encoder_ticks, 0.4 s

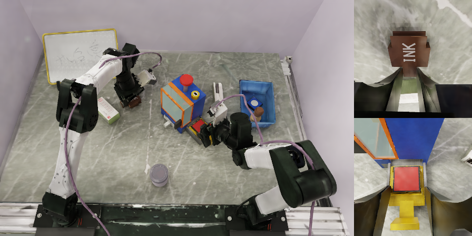R joints 17 85 20 38 -20 -11, 316 -151 54, 70 58 -42, 64 -77 1, 63. L joints -19 140 121 -65 5 41, 451 168 25, 7 -12 -99, -86 -52 0, 24. Camera -175 -14 938, 52 -3 -86, 1 -100 4
2243,3017,2271,2485,1821,1928,63,1834,3645,3422,1304,2100,2513,24

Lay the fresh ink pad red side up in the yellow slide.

2242,2996,2279,2449,1808,1925,63,1834,3645,3423,1303,2100,2513,11
